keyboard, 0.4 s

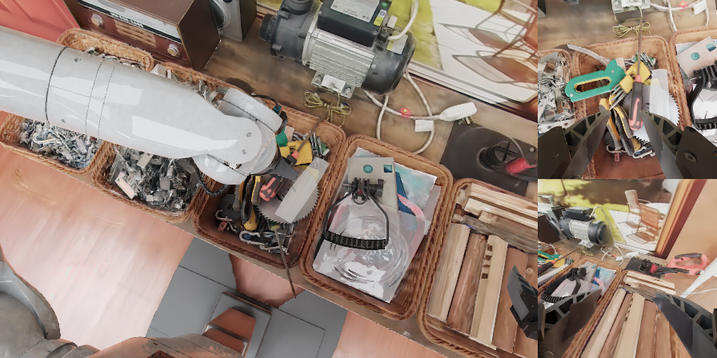R 414 537 6, 5 58 82, 100 -1 -5, 79. L -3 636 228, 15 96 23, 84 0 -54, 44. Camera 779, 0 96 29, 100 0 0

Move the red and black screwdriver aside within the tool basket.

L> d19 f20 s9
